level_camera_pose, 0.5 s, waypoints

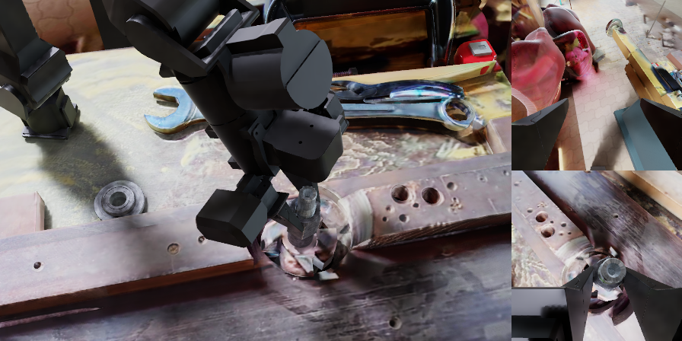R 54 484 258, 49 82 -29, -52 0 -86, 29. L 98 344 895, 76 65 -6, -8 0 -100, 86. Camera 614, 1 85 53, 100 -1 0
R513621314549582471448500414029 L525586474576565494492500400086

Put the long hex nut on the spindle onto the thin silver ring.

R513621314549582470448500415052
